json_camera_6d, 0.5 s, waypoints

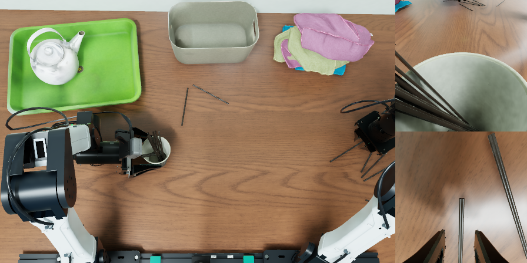R 454 30 930, -4 33 94, 51 82 -27, 21. L -108 56 866, 96 2 27, 7 94 -32, 66. Camera 904, 3 -33 -94
{"right": {"position": [0.454, 0.030, 0.930], "rotation": [0.859, -0.472, 0.198, 0.511, 0.818, -0.265], "gripper": 0.021}, "left": {"position": [-0.108, 0.056, 0.866], "rotation": [0.264, -0.327, -0.907, 0.067, 0.945, -0.321], "gripper": 0.066}}

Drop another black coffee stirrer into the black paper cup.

{"right": {"position": [0.452, 0.037, 0.949], "rotation": [0.859, -0.471, 0.201, 0.511, 0.818, -0.265], "gripper": 0.022}, "left": {"position": [-0.108, 0.056, 0.866], "rotation": [0.264, -0.329, -0.907, 0.067, 0.944, -0.323], "gripper": 0.065}}
